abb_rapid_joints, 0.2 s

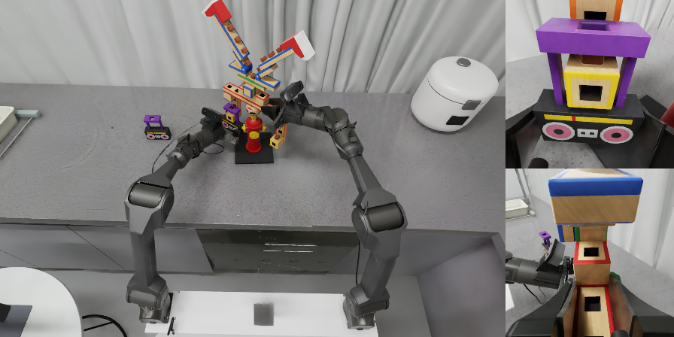R joints 14 108 -107 63 44 -66, 490 -21 250, 56 78 -29, 81 -59 -2, 31. L joints -10 118 -88 80 -23 -71, 572 104 72, 77 -52 -36, -56 -83 0, 87. Camera -145 11 870, 55 1 -83, 3 -100 0
T_ROB_R: MoveAbsJ [14.3,108.2,-107.2,62.5,43.8,-65.9], vmax, fine, tool0;
T_ROB_R: g_MoveTo 31.1;
T_ROB_L: MoveAbsJ [-10.5,118.5,-88.1,79.9,-23.2,-70.6], vmax, fine, tool0;
T_ROB_L: g_MoveTo 86.7;

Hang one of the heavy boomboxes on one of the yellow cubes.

T_ROB_R: MoveAbsJ [14.3,108.2,-107.2,62.6,43.8,-66.0], vmax, fine, tool0;
T_ROB_R: g_MoveTo 0.0;
T_ROB_L: MoveAbsJ [-10.4,119.8,-86.6,80.5,-22.9,-70.5], vmax, fine, tool0;
T_ROB_L: g_MoveTo 45.6;
